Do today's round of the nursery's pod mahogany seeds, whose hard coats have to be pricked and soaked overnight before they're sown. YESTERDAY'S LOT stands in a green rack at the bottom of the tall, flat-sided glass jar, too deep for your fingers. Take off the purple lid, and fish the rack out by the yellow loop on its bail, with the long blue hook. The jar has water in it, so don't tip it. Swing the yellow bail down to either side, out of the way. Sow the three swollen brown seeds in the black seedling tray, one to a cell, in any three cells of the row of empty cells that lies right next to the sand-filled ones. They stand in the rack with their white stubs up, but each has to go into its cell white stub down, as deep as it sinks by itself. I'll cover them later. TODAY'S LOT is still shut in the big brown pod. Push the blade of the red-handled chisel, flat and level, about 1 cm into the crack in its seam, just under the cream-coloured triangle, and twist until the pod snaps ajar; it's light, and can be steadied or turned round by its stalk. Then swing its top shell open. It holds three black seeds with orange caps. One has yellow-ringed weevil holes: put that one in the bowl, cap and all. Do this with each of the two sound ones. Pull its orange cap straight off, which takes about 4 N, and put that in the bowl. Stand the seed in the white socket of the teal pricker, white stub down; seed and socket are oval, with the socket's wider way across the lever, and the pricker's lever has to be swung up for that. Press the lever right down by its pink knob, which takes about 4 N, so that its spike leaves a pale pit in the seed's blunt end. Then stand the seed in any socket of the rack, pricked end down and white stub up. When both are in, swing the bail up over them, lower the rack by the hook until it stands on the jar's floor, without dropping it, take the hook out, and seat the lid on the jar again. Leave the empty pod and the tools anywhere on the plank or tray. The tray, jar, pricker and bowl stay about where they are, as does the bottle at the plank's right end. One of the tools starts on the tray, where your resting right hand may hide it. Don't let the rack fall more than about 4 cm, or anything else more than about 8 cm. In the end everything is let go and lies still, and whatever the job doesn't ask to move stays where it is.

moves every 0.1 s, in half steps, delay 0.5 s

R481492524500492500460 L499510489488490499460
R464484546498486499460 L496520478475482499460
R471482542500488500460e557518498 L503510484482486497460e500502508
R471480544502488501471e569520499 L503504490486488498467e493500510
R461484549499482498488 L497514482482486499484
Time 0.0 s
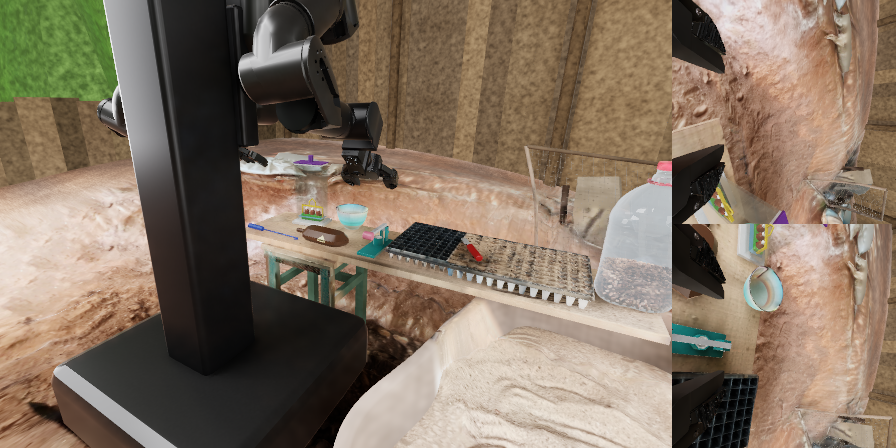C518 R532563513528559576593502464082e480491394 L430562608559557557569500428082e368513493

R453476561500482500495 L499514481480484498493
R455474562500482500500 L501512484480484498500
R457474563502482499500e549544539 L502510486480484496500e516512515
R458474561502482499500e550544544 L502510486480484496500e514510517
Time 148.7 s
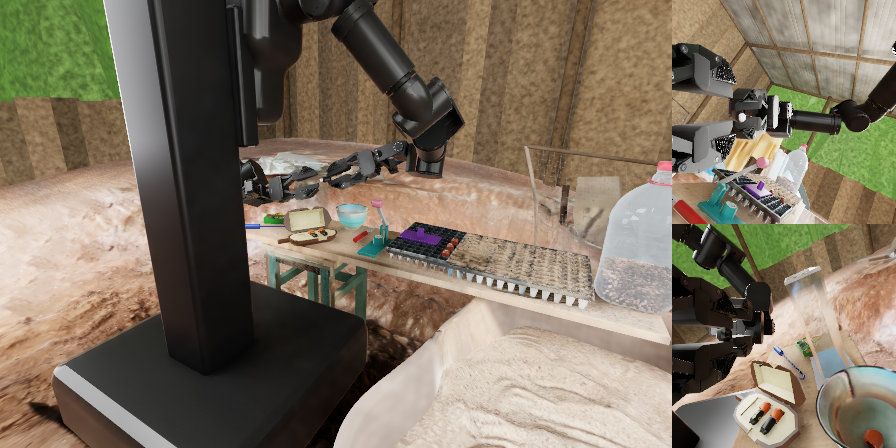C518 R496561540413539531521585451016e548506458 L487561541592468476517585451029e388511552

hold
hold
hold
L514494496500496500500
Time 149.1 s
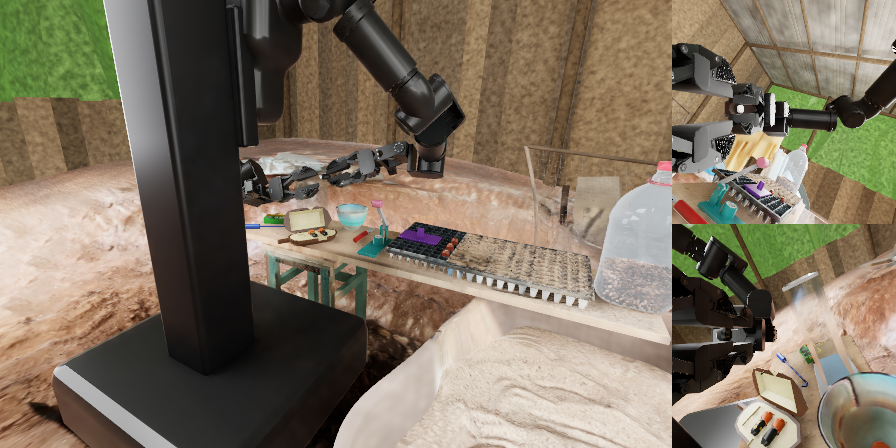C518 R495560542412536530517585451016e550504462 L487561541592468476517585451029e388511552

L528488489499492502500
L530484490498492499500
L526486495
Re513488504 L517492499
Re513488504 L508492500
L501498502500500500471
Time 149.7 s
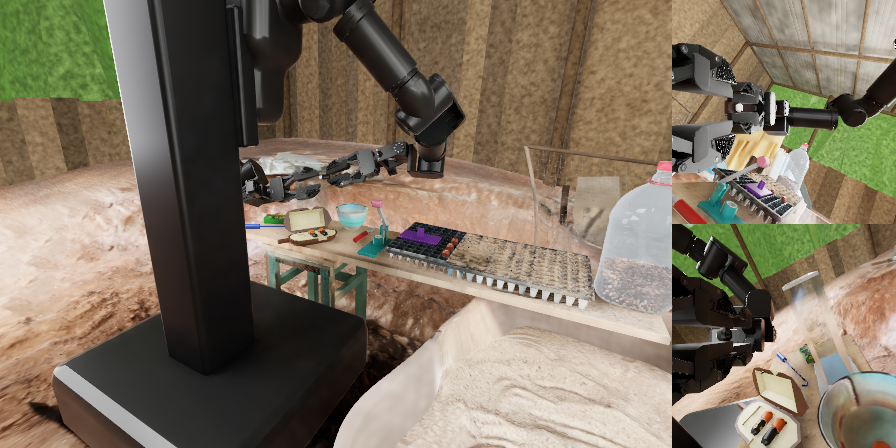C518 R495560542412536530517585451016e550504462 L490560539593470478517586451029e388511551

L501498502500500500471
L499498502500500500478
R496498499 L499498502500500500485
R498496499499500502515e515484504 L501498502500500500485
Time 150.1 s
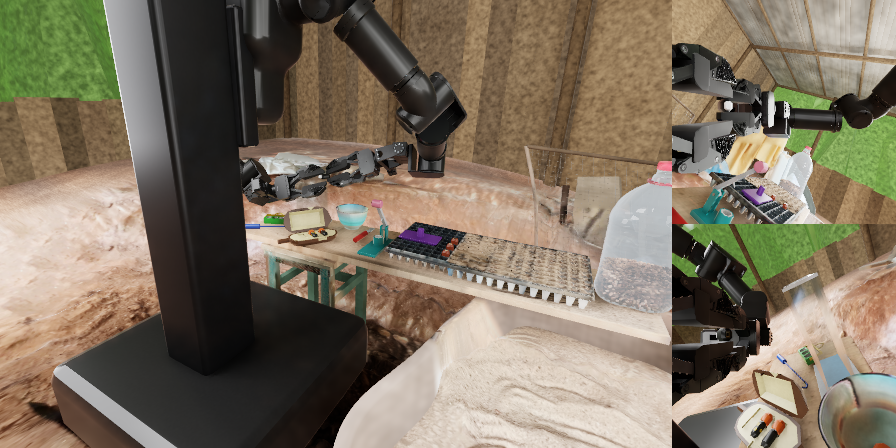C518 R495559542412535531517585451016e551504462 L493558538593469480518585451029e387512550

R498498499500498500515e517482505 L501498502500500500485
R498498499501498498513
R502502501500500500506
R526494491502502499500 L483514514490496512490
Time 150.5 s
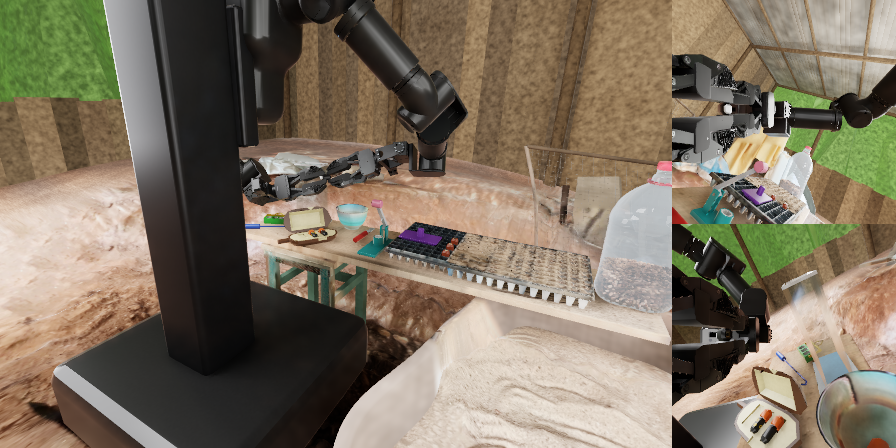C518 R496560542412536530518585450016e551503462 L493558538593469480518585451016e387512551

R547486482505502497500 L468526530480492525490
R543486481518504489500 L456534537477490531490
R521494483528506483500e524474424 L456532537477490531490
R507492481534506483500e519474412 L457532535477490531490
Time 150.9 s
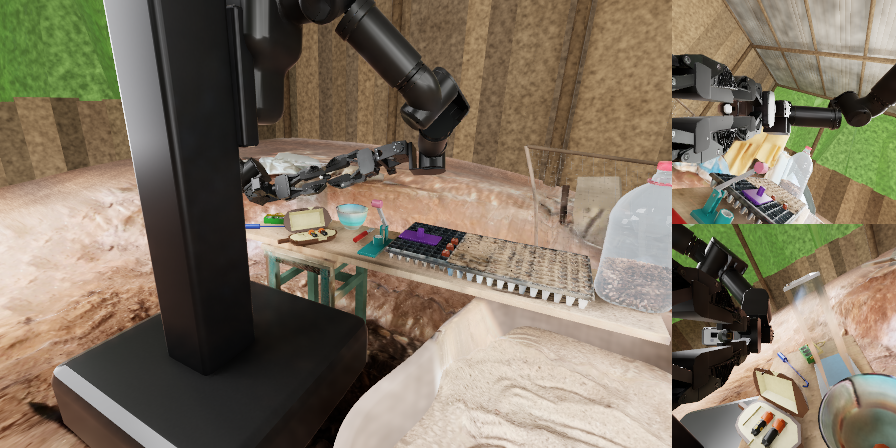C518 R495559542411536530518585451029e553501462 L493558539593469480518585451016e386511551

R502492480534506483500 L457530535477490531490
R500492479532506482500 L457530535477490529490
R502492480532506482500 L457532535479490529490
R500490479534504483500 L455534535478490531490
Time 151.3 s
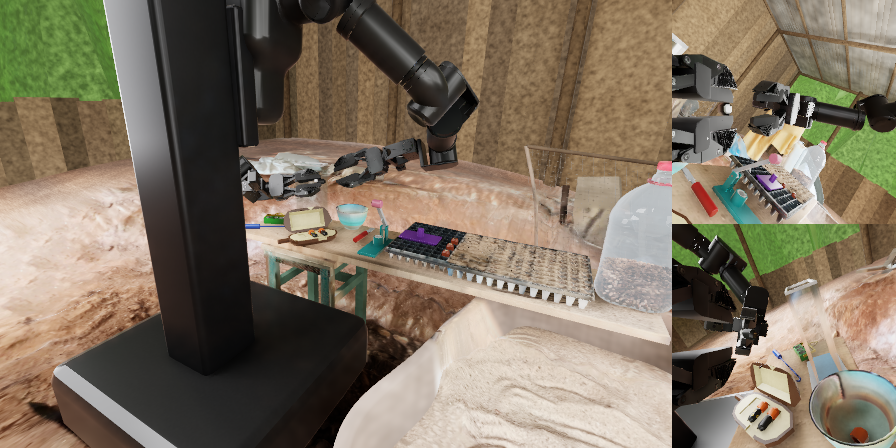C518 R503558539415538537523589460030e556498453 L487564546598487489504579439016e377508551

R498492477534504485500 L455532533477490531490
R498492477532504484500 L455532533477492531490
R498494477532506484500 L458532531477492531490
R496492476532506484500 L458532536478490531490e465468498
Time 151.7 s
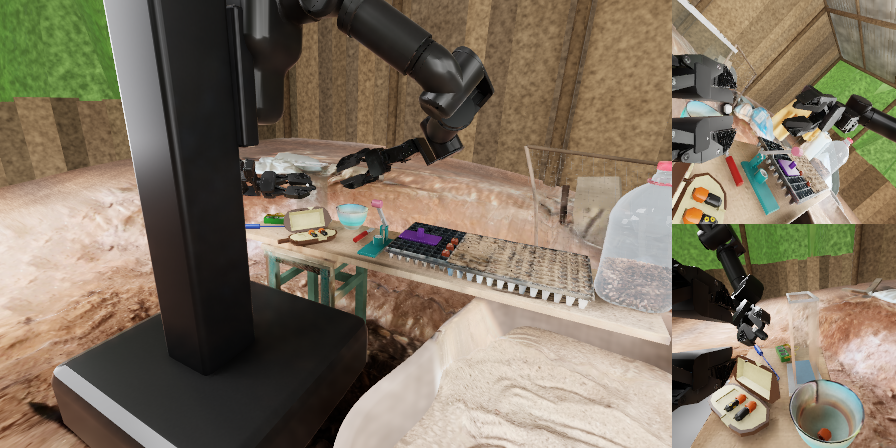C518 R505558536423540549533592478030e558494438 L480570552600505496494569428016e368503552

R495494474532504484500 L458530536478490531490e469468499
R496494476532504484500e483486458 L457530535477490531490
R496494476532504484500e478494460 L458528536479490529490
R496492476534504485500 L459528540479490529490
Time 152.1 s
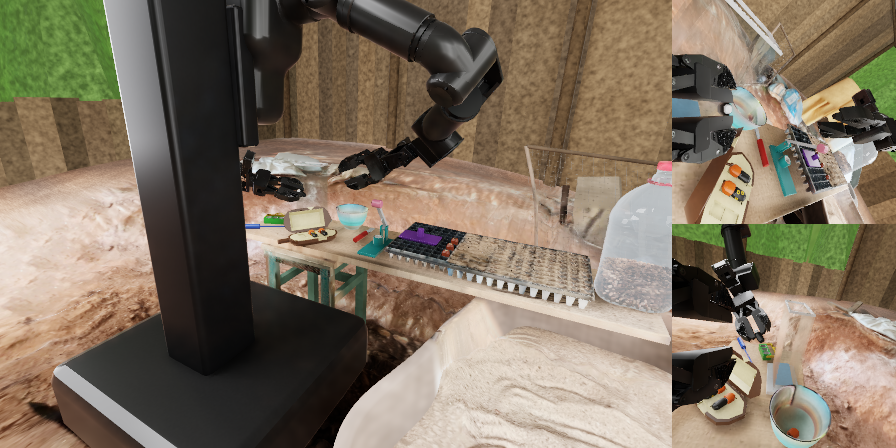C518 R508557533433537564548588500030e557487424 L470578560595530500484551416016e359495554

R496494476534504485500 L460528538479490529490
R498498477532506484500 L459528540479490529490
R500498477532506484500 L462526539479490529490
R498496477531504486500 L464526539479490529490
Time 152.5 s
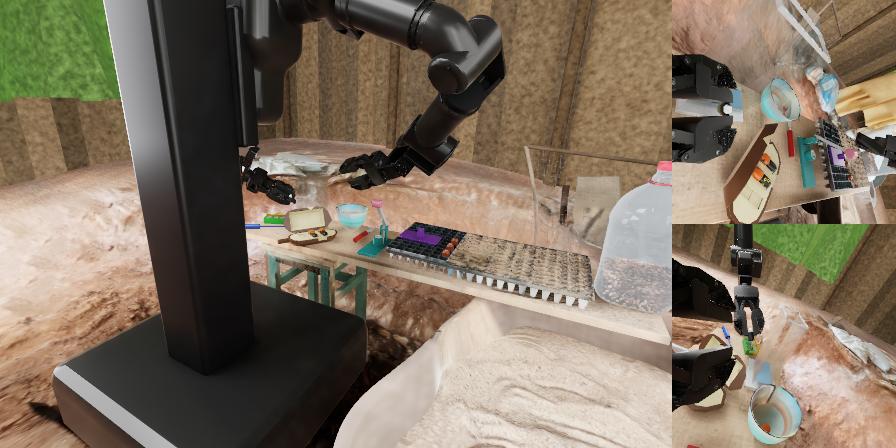C518 R510557529441530575560578516030e554484415 L462585567586551499480532407016e354488555

R498498479527504487500 L469520537482492526490
R496498484519502491500 L480514527489494518490
R496496484522502490500 L494504515496498505490
R497494482530502484500 L499500504
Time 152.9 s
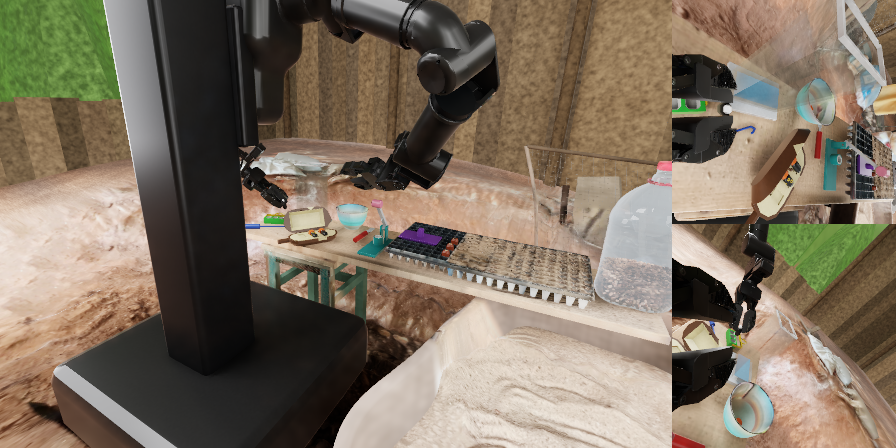C518 R512556526447520583570565529030e549485410 L454591572575566495481514403016e353484557

R498498479532504482500 L499500504
R500498479532504482500
R499498481530502484500
R500496485527502485500e449544517
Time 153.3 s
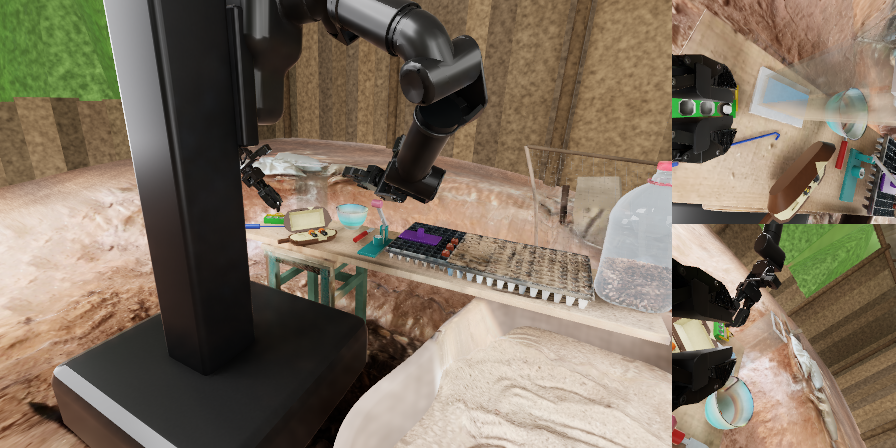C518 R514555523453509588579549537030e540491407 L448595578564576490485500401016e354483559

R499496489522502488500e458536517
R499496489522502488500
R499496489525500484500
R496498491523500486500
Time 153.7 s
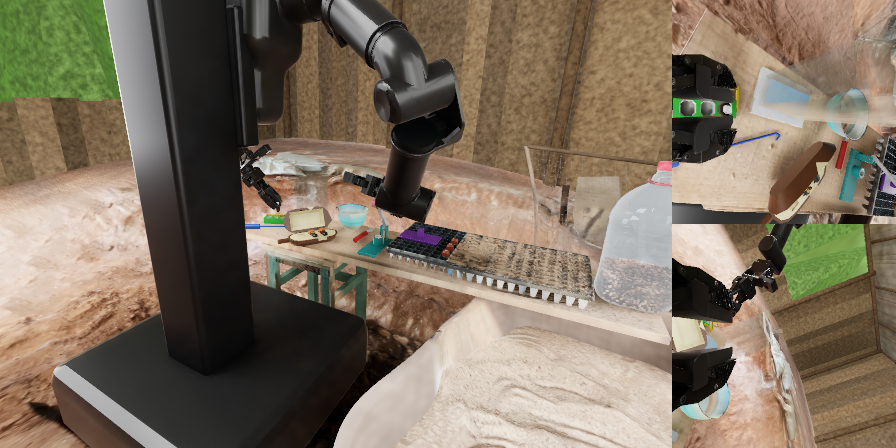C518 R515555519458495591586530542030e530499407 L448595578564576490485500401016e355483559

R494498498512498493500
R491496502505496497500
R489494503502494499500
R487494501502494499500
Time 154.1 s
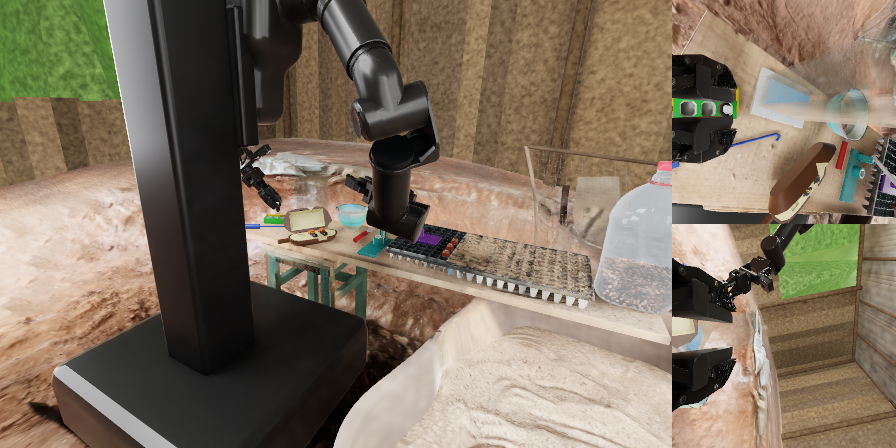C518 R516555517460486591589517542030e522505410 L448595578564576490485500401016e355483559

R487494501502494499500
R487494501502494499500
R489496501
R494496500
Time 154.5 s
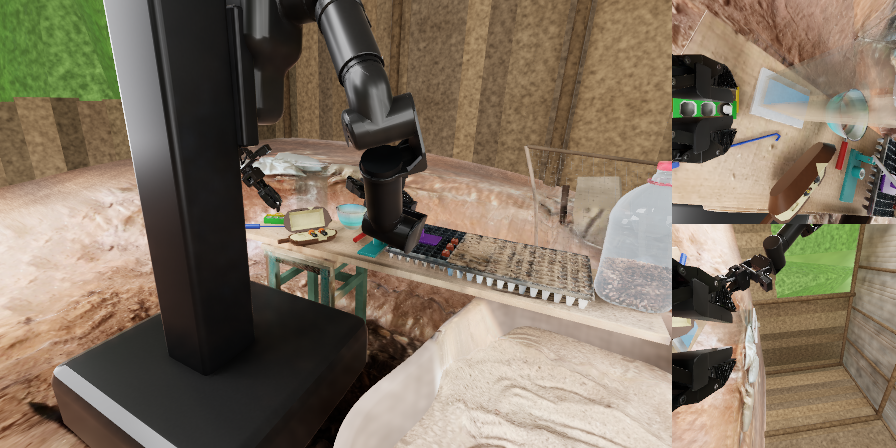C518 R517555516461481590591510541030e519509413 L448595579564576490485500401016e355483559

R496498501
hold
hold
hold
hold
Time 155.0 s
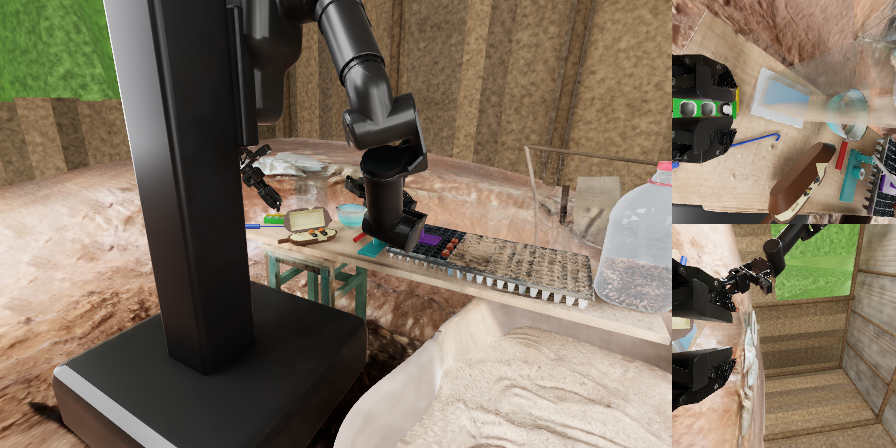C518 R516555516460481589590510543030e519509413 L448595579564576490485500401016e355483559

L511516497
L520530495
L516532494
L504528495
L497528497
L497528497
L495518494499500502514
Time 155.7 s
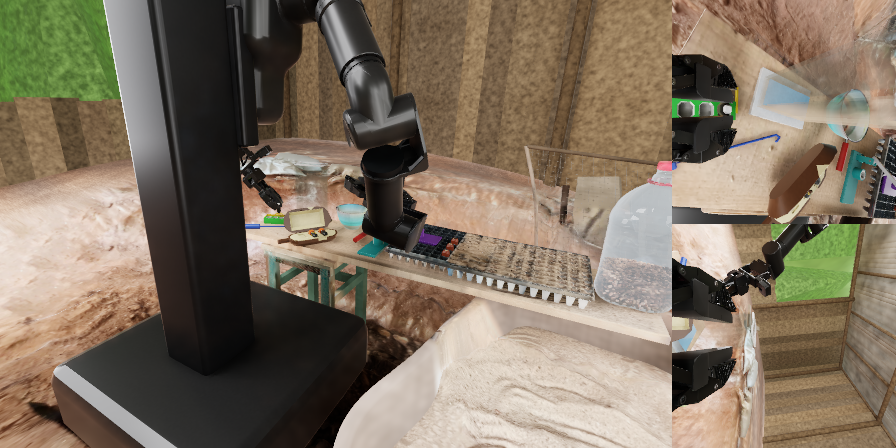C518 R516554516459481589590509543030e519509414 L449597579564576490485500401016e356484559

L495508494499500502511
L497504497500500500509
L497502497
L491476495
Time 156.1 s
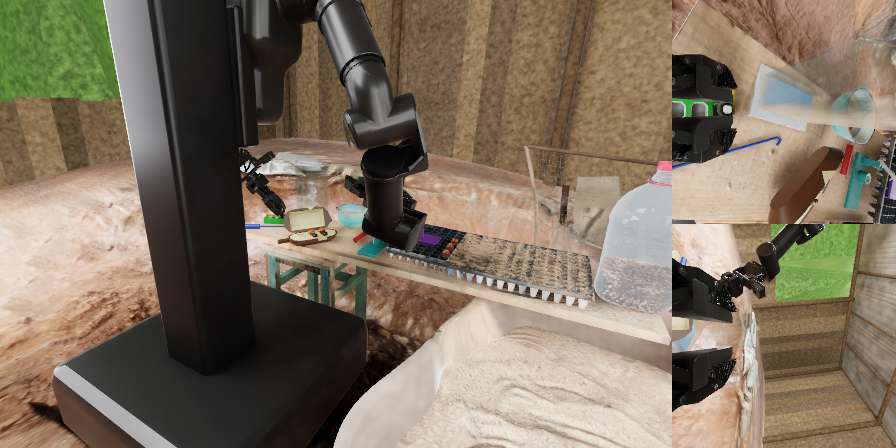C518 R516554516459481589590509543030e519509414 L451603579564576491485500401016e359489559

L488448497501502502500
L505446483506512508500
L528454467511520512500
L544464450513526514500
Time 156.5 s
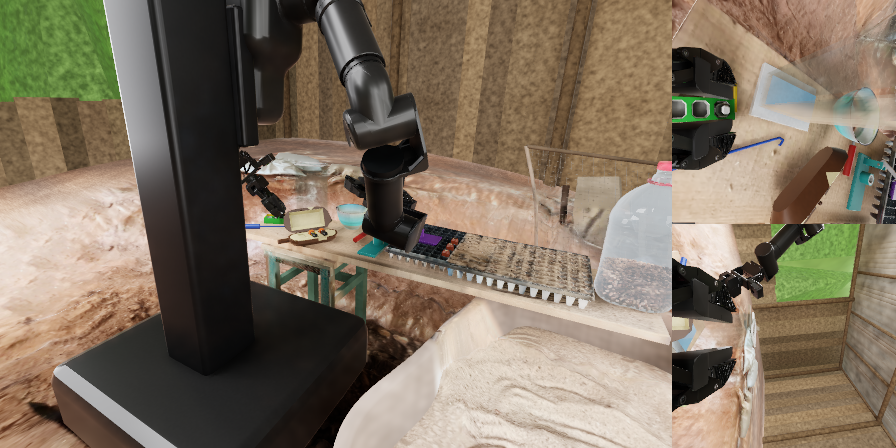C518 R516554516459481589590509543030e519509414 L451604578564576490485500401025e359488559

L544470448512530516500
L534478468508518509500
L534478468508518509500e519516506
L531480457512524516500
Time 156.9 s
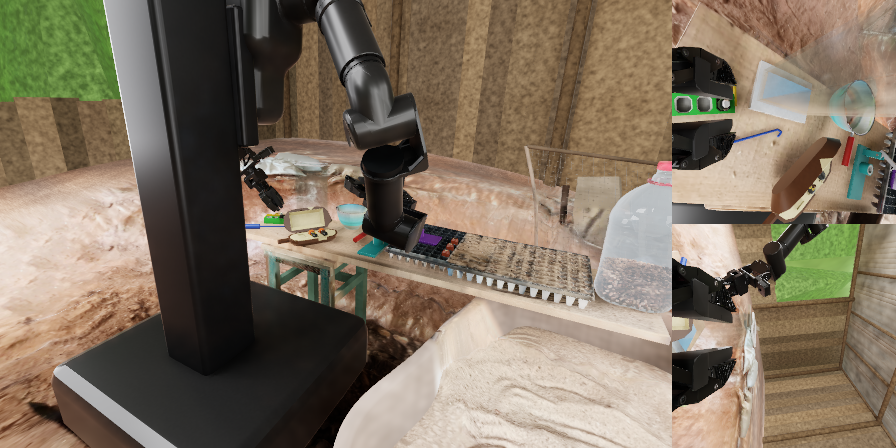C518 R516554516459481589590509543030e519509414 L451596575560579489480502402025e356484560

L538478463507518506500
L535478464507518506500
L532480461512524516500
L538478461508520509500
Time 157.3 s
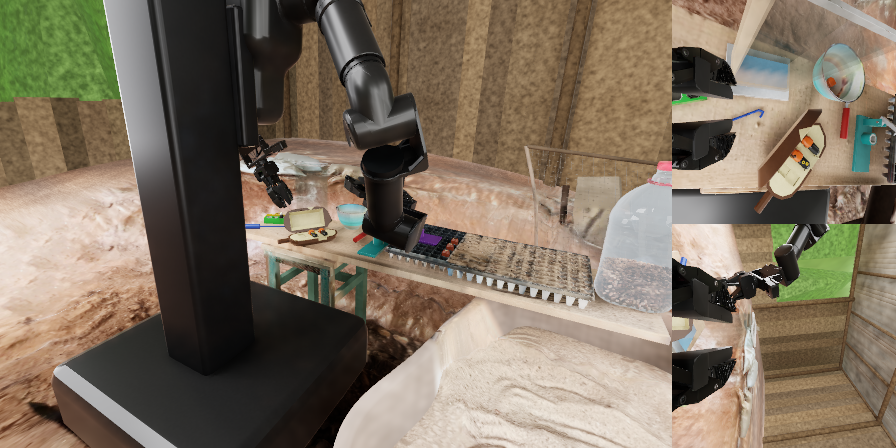C518 R516554516459481589590509543030e519509414 L457592567547587487462506408025e360485563

L535480464508520509500
L531482459512524516500
L553478445513532514500
L552484450512532516500
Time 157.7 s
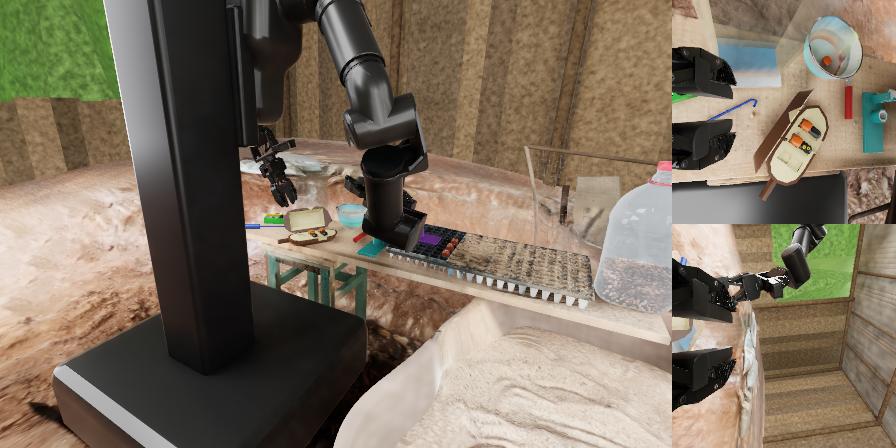C518 R516554516459481589590509543030e519509414 L464587558537592486447508415025e367488566

L549498460514530517500
L552508465516530517500e623506508
L547522474514528517500
L542526483511524513500
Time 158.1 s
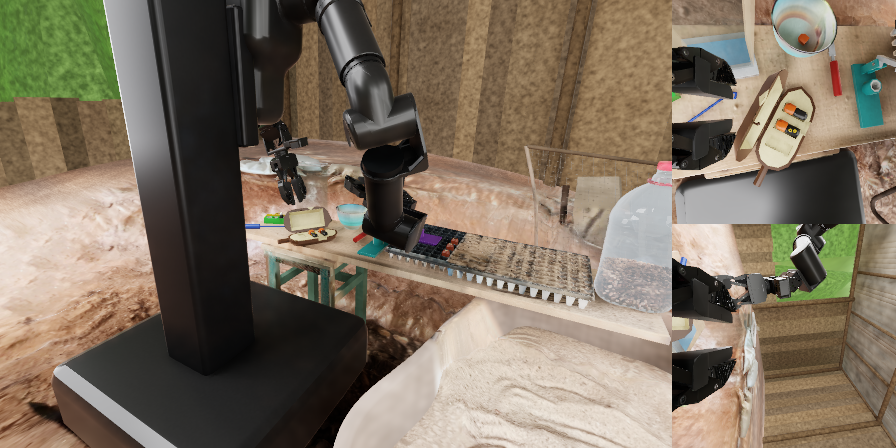C518 R516554516459481589590509543030e519509414 L470584551527595487436508424025e380491569

L529526492509518511500
L518514495507512506500
L514512496505510506500
L515514498505508506500
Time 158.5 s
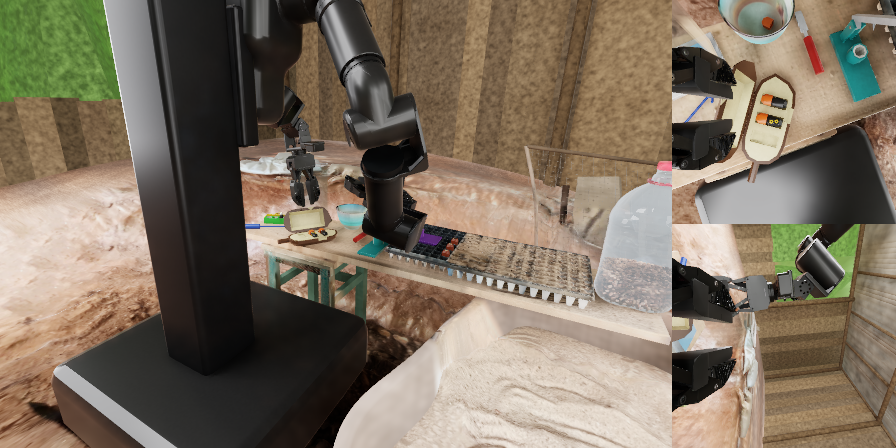C518 R516554516459481589590509543030e519509414 L481585541512599492419505442025e404493572

L518514497505508504500
L513512498503508503500
L509510496503508505500
L511510499503506505500
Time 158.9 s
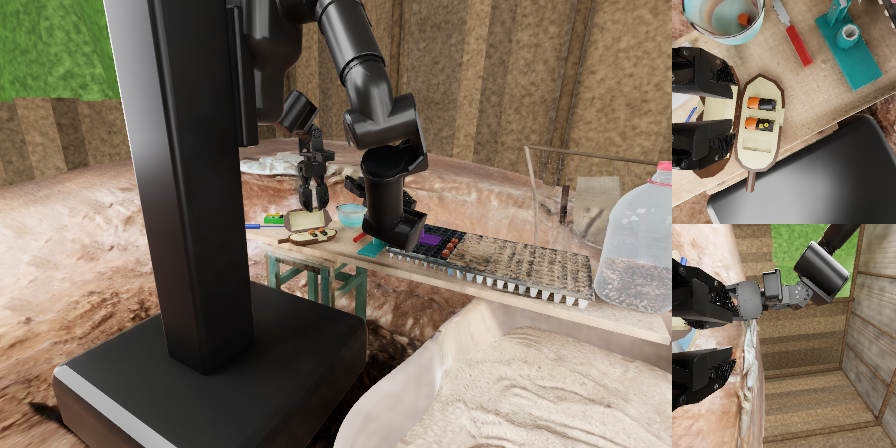C518 R516554516459481589590509543030e519509414 L485589540506600496414503450025e417493571

L511510497503506503500
L509510498503506503500
L505506497
Le497508495
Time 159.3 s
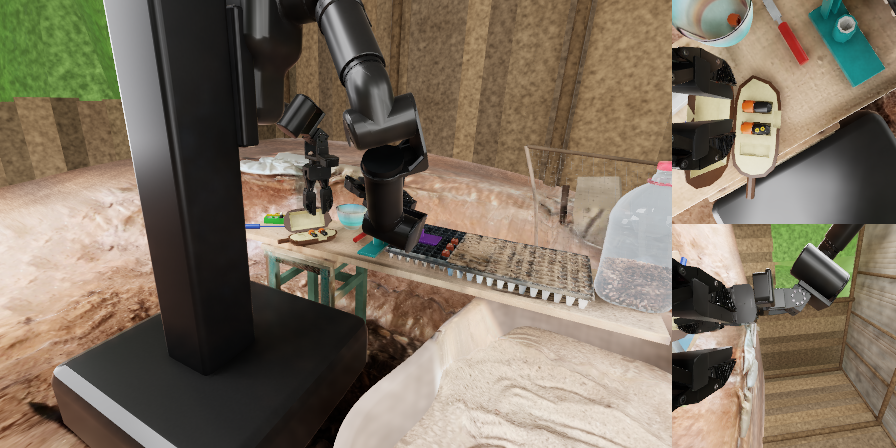C518 R516554516459481589590509543030e519509414 L488591539502600498411501455025e423493569

Le492508498
hold
hold
hold
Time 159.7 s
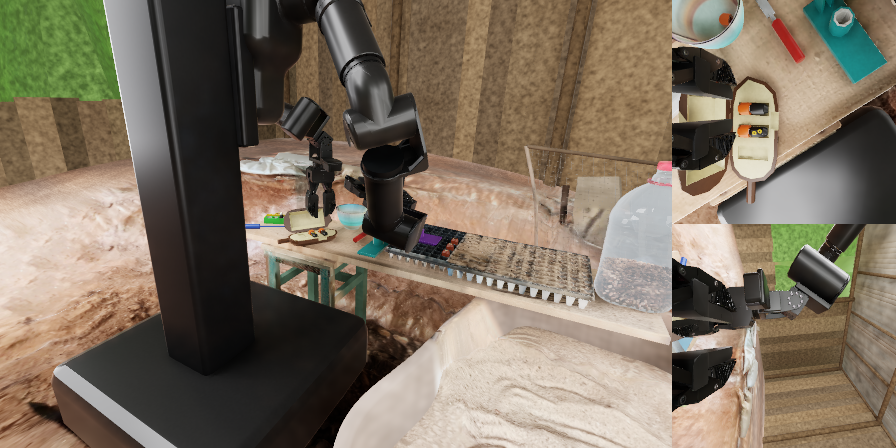C518 R516554516459481589590509543030e519509414 L490593538500600500409500458025e427493568

hold
hold
hold
hold
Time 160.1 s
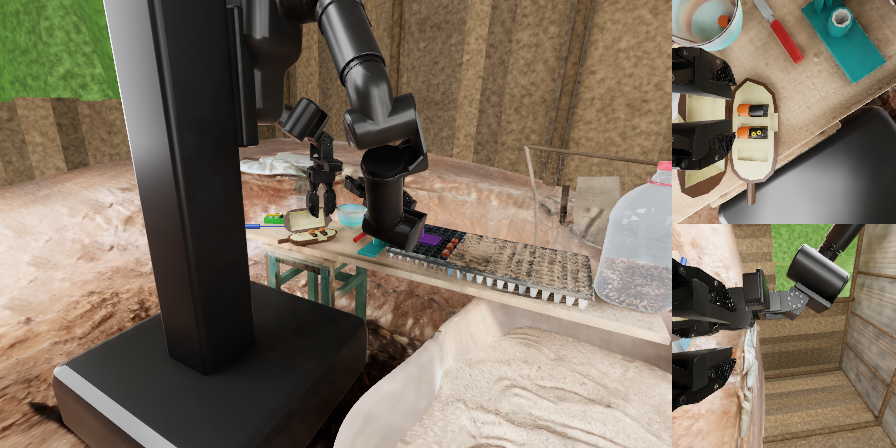C518 R516554516459481589590509543030e519509414 L490593539500600500409500458025e426494567

L500524500
L501546498
L499546496
L500536494
L501526498
L501522498
L501518496e491518487
L501518496e492518485
L499512496
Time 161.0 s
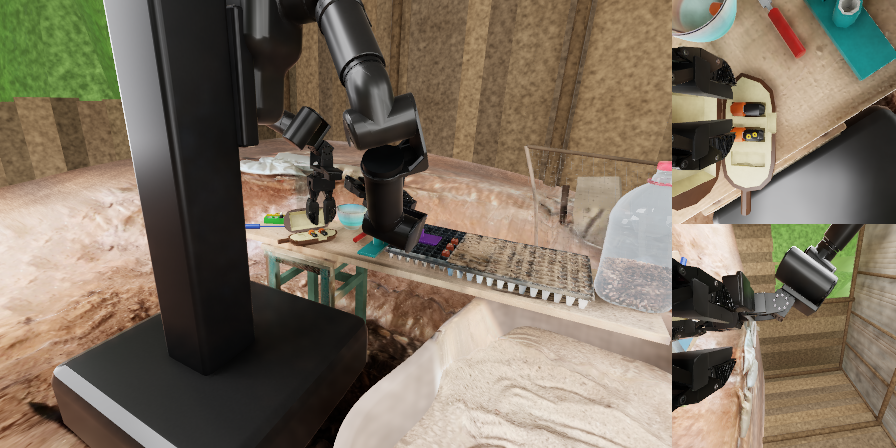C518 R516554516459481589590509543030e519509414 L490601539500600500409500458025e426497564

hold
hold
hold
L500500500500500500474
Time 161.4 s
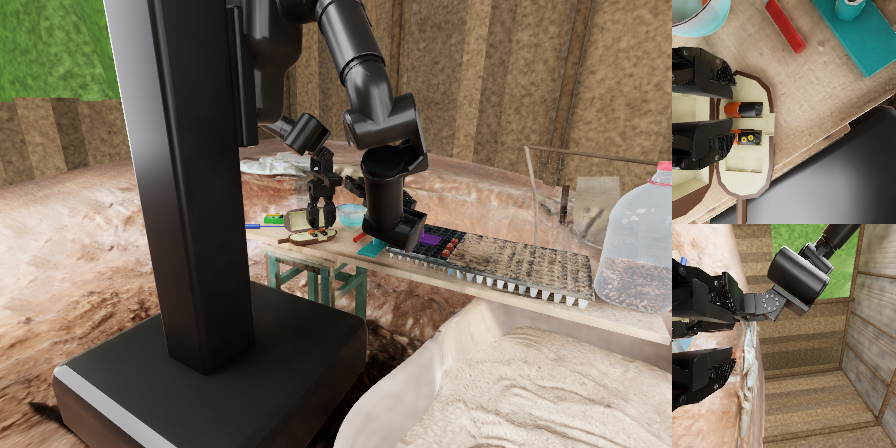C518 R516554516459481589590509543030e519509414 L490605539500600500409500458025e426499563

L500500500500500500474
L500502500500500500480
L500504500500500500482
L502486501500500500482
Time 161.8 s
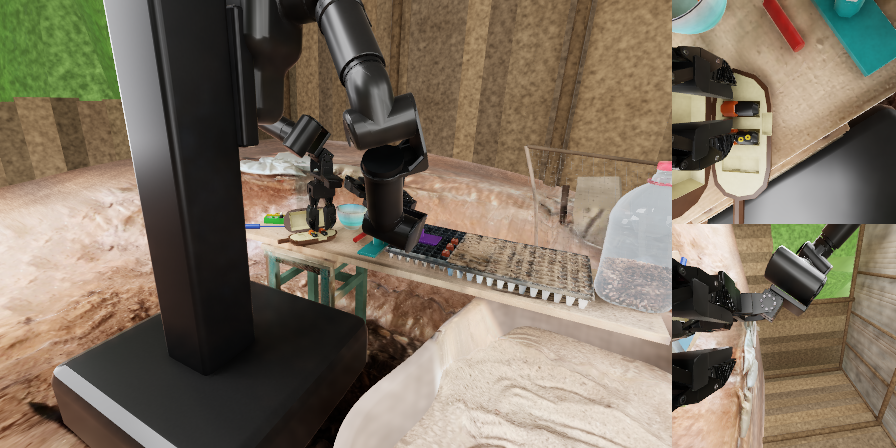C518 R516554516459481589590509543030e519509414 L490605538500600500409500458026e425500562

L499470502500500500482
L500446500493500496490e474488524
L502430499487498494490e460484532
L504448501491498495490
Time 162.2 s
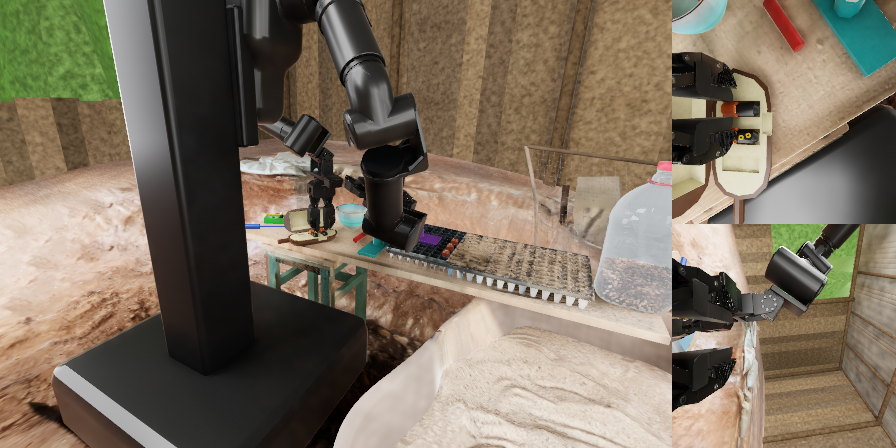C518 R516554516459481589590509543030e519509414 L490605538499600500409499458019e425500562

R474510509 L505456497482498491490
R449520519498498499500 L500452494468496487490
R435526523498496499500 L499452502467494486490
R440528522 L501456498470494489490
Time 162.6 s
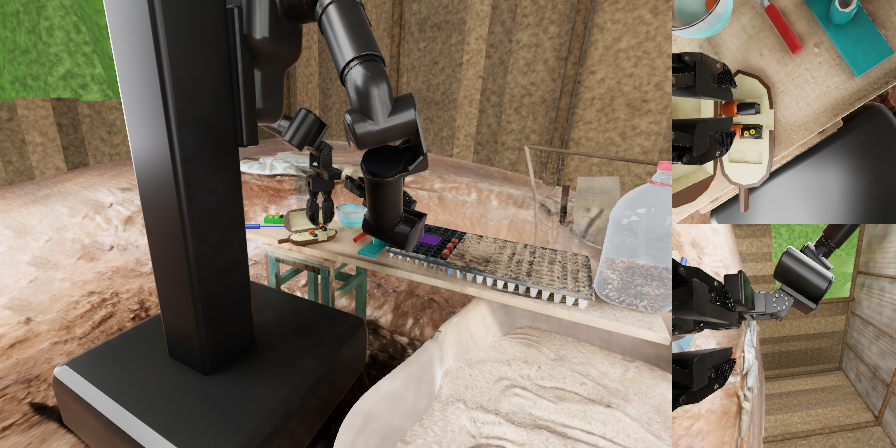C518 R516554516459481589590509543030e519510414 L489596538500600495409498458019e421498565

R446524520498498499500 L499464496476496491490
R448524520 L500460494472496490490
R453522520498498501500 L500458494468496489490
R463516514 L499468502477496491490
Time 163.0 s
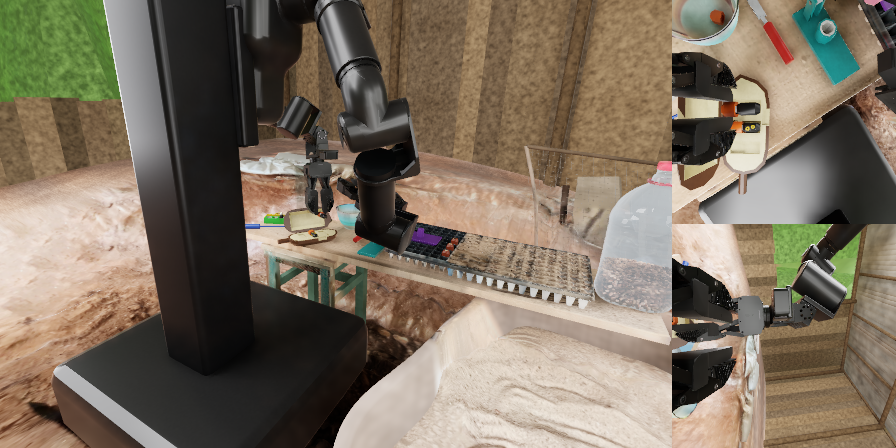C518 R507558519457482589589509545030e515512416 L489587537508597477410497456019e411496570

R488508505 L498470499479496492490
L498466493476496491490
L498470499477494493490
L499482502487498496490
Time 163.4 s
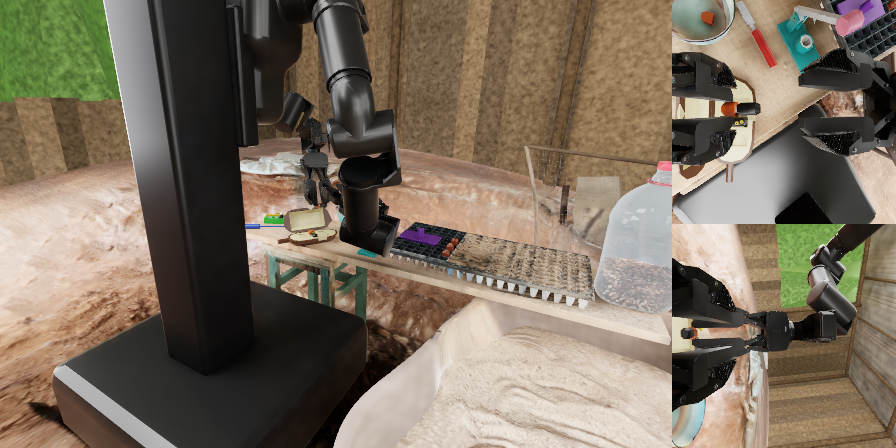C518 R497562523456483588588509546030e510515419 L489581535515591460411495455019e402494572

L501484498489498495490
L499484498489498495490
L498484499488498497490
L501484498488498497490
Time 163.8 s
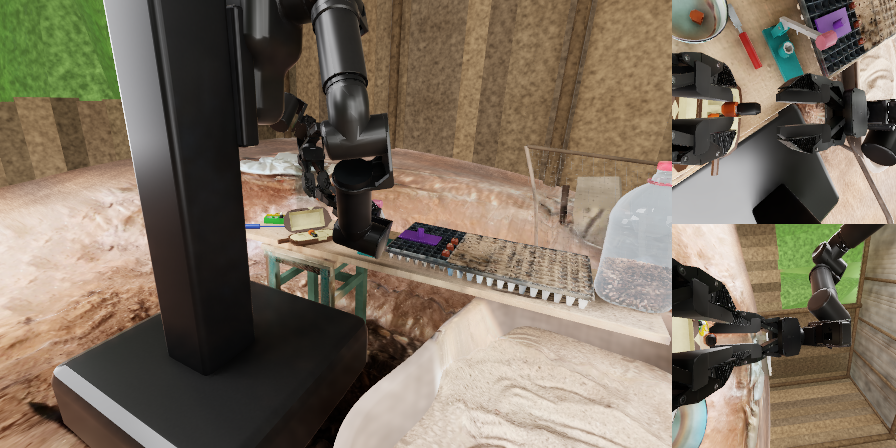C518 R494564524456483588588510546030e508516421 L489574535521582446412493454019e395493572

L501484498488498497490
L499484498488498497490
L500488500490498497490
L500494500
